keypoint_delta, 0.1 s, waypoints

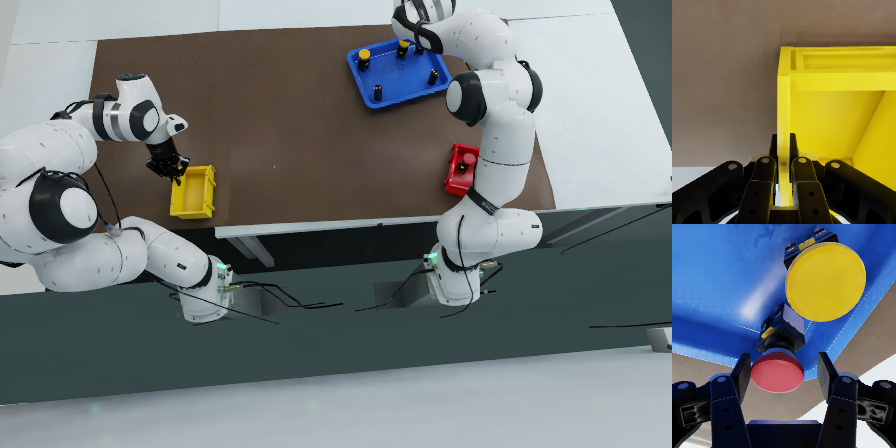R 309 1068 1049, 23 96 18, -62 0 78, 58. L -515 1076 484, 1 90 -44, 100 0 3, 10. Camera 1138, 0 95 30, 100 0 0

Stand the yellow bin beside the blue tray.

R500485500502500496498500504 L500485500490500500510500500
